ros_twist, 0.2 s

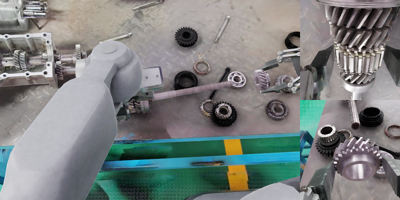R 343 78 79, -7 84 -54, 100 8 0, 59. L 319 448 30, 26 4 -96, -96 -11 -26, 56. Camera 10 389 710, 42 -2 -91, -5 -100 0

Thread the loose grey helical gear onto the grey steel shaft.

right_twist: {linear: {x: 0.001, y: 0.000, z: 0.002}, angular: {x: 0.00, y: 0.00, z: 0.00}}
right_gripper: {position: 0.019}
left_twist: {linear: {x: 0.000, y: 0.000, z: 0.000}, angular: {x: 0.00, y: 0.00, z: 0.00}}
left_gripper: {position: 0.016}
